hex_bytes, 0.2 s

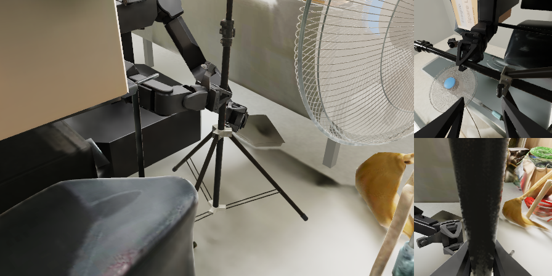R 61 587 1100, 78 24 58, 60 -3 -80, 21. L 77 724 1200, -31 -55 -77, -37 82 -44, 48. Camera 394, 0 56 83, 100 0 0

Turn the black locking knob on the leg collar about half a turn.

81E85088E750827852FFF8427DD75887D779818863
